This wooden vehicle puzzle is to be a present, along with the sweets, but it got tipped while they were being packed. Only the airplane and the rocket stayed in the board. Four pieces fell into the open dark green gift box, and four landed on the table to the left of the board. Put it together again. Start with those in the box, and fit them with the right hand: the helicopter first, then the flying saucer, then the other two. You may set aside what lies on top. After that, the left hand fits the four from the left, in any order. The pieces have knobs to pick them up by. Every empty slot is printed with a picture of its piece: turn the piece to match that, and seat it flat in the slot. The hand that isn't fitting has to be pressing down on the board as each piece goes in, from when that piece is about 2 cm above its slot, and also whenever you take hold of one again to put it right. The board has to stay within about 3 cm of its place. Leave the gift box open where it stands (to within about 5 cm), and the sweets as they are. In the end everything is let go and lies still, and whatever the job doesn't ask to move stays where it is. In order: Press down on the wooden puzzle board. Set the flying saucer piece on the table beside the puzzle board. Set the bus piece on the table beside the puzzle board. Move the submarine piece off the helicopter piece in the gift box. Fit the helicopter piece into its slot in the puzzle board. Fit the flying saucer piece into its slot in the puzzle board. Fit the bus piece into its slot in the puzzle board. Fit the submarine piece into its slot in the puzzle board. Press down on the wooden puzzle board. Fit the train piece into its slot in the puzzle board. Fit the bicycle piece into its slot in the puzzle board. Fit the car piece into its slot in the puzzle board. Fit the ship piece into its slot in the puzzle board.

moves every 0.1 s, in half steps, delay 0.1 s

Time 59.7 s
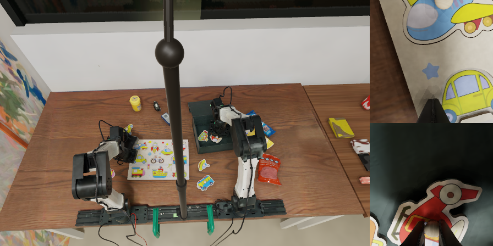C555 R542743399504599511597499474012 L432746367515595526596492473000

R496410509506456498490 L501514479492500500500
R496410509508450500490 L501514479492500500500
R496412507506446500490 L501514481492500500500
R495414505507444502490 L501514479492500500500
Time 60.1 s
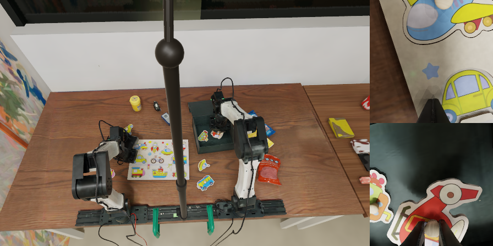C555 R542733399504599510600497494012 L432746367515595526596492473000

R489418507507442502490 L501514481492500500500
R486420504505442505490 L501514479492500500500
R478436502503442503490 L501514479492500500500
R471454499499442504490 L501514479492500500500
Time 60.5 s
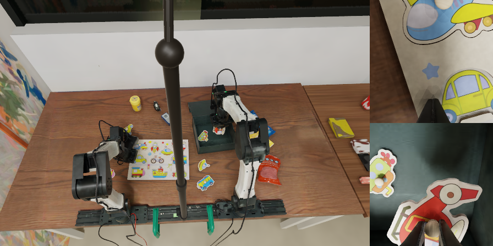C555 R542723399504600508598495521012 L432746367515595526596492473000

R458464497500442506490 L501514481492500500500
R445470496500442506490 L501514479492500500500
R428482492498440507490 L501514479492500500500
R419492491496440507490 L501514481492500500500
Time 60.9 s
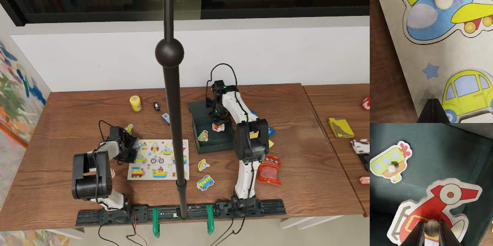C555 R539717400502600509589494545012 L432746367515595526596492473000

R416502489495442505490 L501514479492500500500
R416506487493444506490 L501514479492500500500
R413504486494444508490 L501514479492500500500
R414502488496444507490 L501514479492500500500
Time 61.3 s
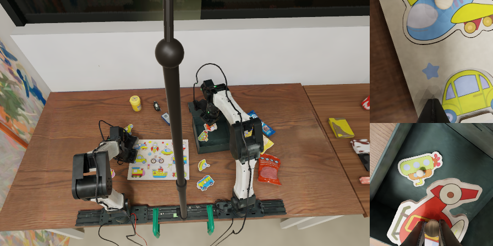C555 R528716399500600507573495569012 L432746367515595526596492473000

R415502485496444507490 L501514479492500500500
R415502485496444507490 L501514481492500500500
R417504485494444508490 L501514481492500500500
R419506482494444508490 L501514479492500500500
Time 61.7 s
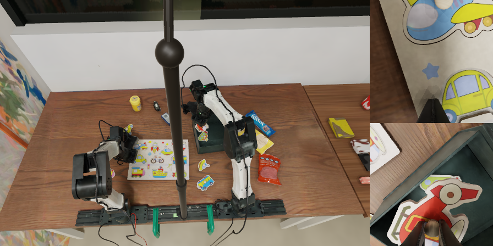C555 R516716398497600506552496586012 L432746367515595526596492473000

R421512482496442507490 L501514479492500500500
R423518481496442509490 L501514481492500500500
R432534470494442508490 L501514479492500500500
R443548464491444506490 L501514479492500500500
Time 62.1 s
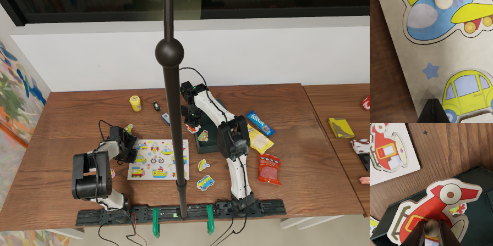C555 R506718397495600504526497596012 L432746367515595526596492473000

R448558460491444506490 L501514481492500500500
R456570452486442504490 L501514479492500500500
R458574449486442504490 L501514479492500500500
R459574449489442505490 L501514479492500500500
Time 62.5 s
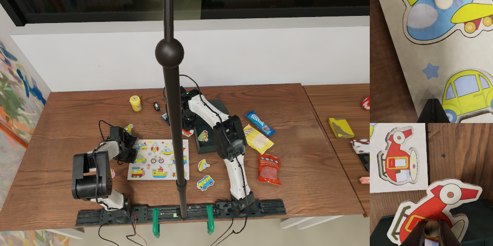C555 R499724395493600504500496600012 L432746367515595526596492473000

R470554456489456505490 L501514479492500500500
R474550455489460505490 L501514479492500500500
R473548460491464505490 L501514479492500500500
R474550457489466505490 L501514479492500500500
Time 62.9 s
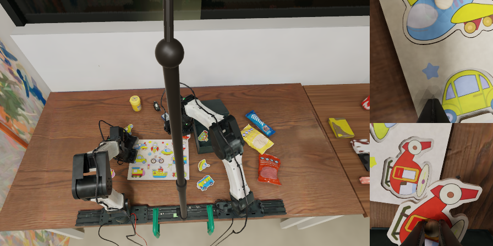C555 R496730392491600502479496598012 L432746367515595526596492473000

R477544459488472503490 L501514479492500500500
R484542463488480503490 L501514479492500500500
R489540466488488503490 L501514479492500500500
R488540464488492503490 L501514481492500500500
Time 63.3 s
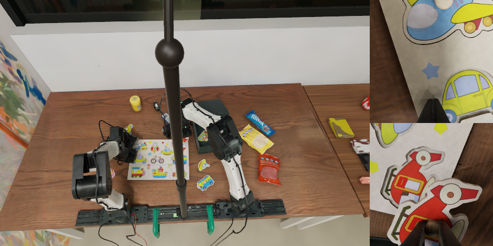C555 R493734391491600501468496595012 L432746367515595526596492473000

R488540464488494503490 L501514479492500500500
R488538464488494503490 L501514479492500500500
R490536463488496503490 L501514479492500500500
R491534465486496502490 L501514481492500500500
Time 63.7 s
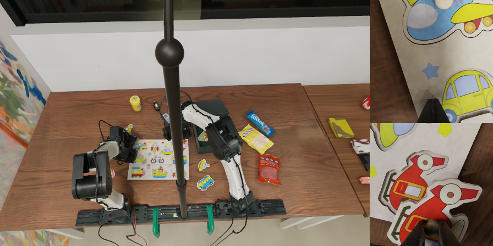C555 R493737390490600502467495594012 L432746367515595526596492473000

R491530465486496502490 L501514481492500500500
R491526467488496503490 L501514479492500500500
R490520470488496503490 L501514479492500500500
R492520469488496503490 L501514479492500500500
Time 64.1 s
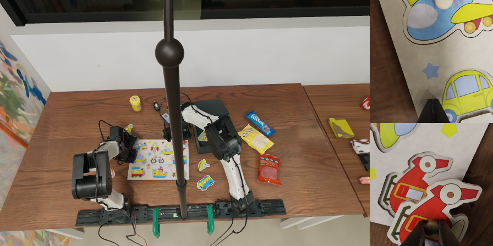C555 R493739390491600501466496594012 L432746367515595526596492473000

R490518470488496503490 L501514479492500500500
R490518470488496503490 L501514481492500500500
R493516473490496503490 L501514479492500500500
R497512482494498502490 L501514479492500500500
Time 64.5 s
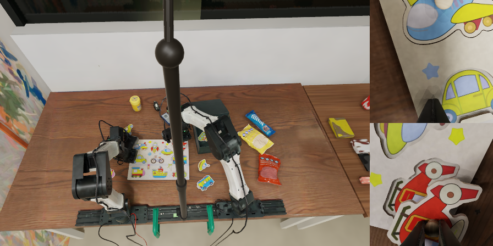C555 R492740388490599498466499594012 L432746367515595526596492473000

R500506492 L501514479492500500500
L501514481492500500500
L501514479492500500500
L501514479492500500500
